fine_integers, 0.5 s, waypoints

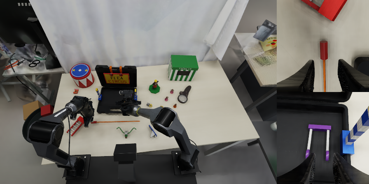R 384 8 74, 65 -3 -76, -2 -100 2, 24. L 266 251 76, 0 1 -100, 100 -2 0, 34. Camera -112 -33 950, 54 -3 -84, -5 -100 0
38392,762,7400,29170,-198,10838,2416,26570,25129,7566,-22396,-22013,-125,3351

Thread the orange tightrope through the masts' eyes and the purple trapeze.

39822,3142,7112,28802,-964,11970,2536,26549,25093,7566,-22419,-21976,-129,3450
